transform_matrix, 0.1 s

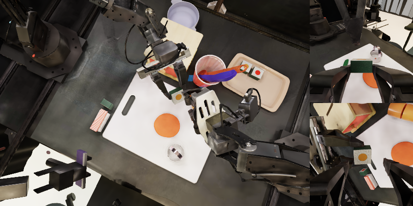R -4 -47 190, 40 52 -75, -46 -60 -66, 57. L 15 -5 155, -57 -72 -39, -79 62 1, 35. Camera -137 -9 707, 18 8 -98, 43 -90 0
right matrix: 0.790 -0.461 0.404 -0.004 -0.613 -0.597 0.517 -0.047 0.002 -0.656 -0.754 0.190; gripper: 0.057
left matrix: -0.238 -0.786 -0.570 0.015 -0.315 0.618 -0.720 -0.005 0.919 0.009 -0.395 0.155; gripper: 0.035

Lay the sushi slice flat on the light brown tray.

right matrix: 0.788 -0.462 0.406 -0.002 -0.615 -0.583 0.531 -0.039 -0.009 -0.669 -0.744 0.193; gripper: 0.058
left matrix: -0.223 -0.797 -0.561 0.020 -0.296 0.604 -0.740 -0.011 0.929 0.001 -0.371 0.163; gripper: 0.000
